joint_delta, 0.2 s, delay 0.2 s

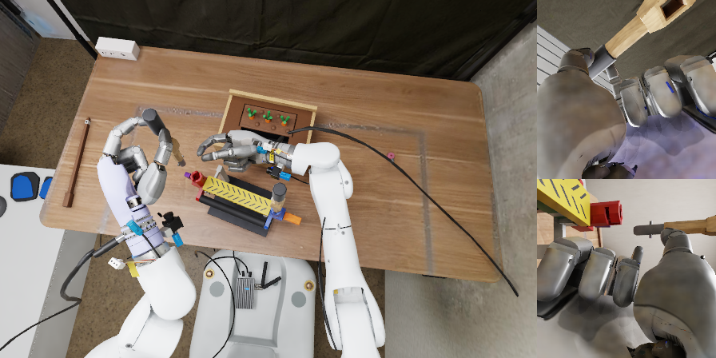R joints -21 -1 -15 -69 4 -35 64, 549 126 266, -59 79 15, -49 -50 71, 32, tips -64 -139 231, -60 -180 231, -30 -142 132, -10 -145 128, 10 -152 121. L joints 54 18 30 -149 14 58 55, 525 155 464, 90 -44 -3, 44 89 5, 20, tips -53 158 213, -54 189 216, -24 158 120, -4 160 116, 15 166 107. Camera 337 -46 882, 26 2 -96, 8 -100 0

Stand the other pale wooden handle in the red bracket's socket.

R501497495498504498496503t500500500i500500500r500500500l500500500 L569453494469520457467480t500500500r500500500
